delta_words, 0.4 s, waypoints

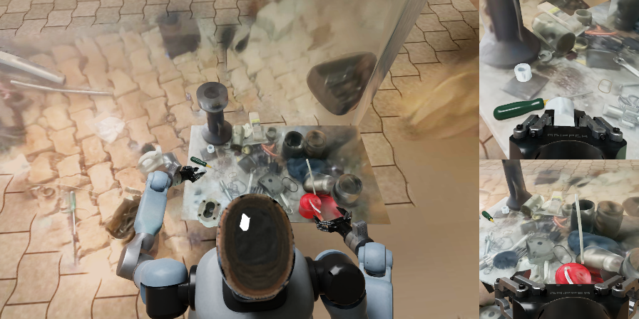R 325 1114 423, -28 59 75, 94 3 33, 104. L -212 1293 710, 52 66 54, 71 2 -71, 29. Camera 1370, -1 86 51, 100 2 0

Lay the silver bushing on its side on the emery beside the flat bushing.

L right 13 up 7 away 72 tipaway 3 ccw 28 tipright 2 close 29
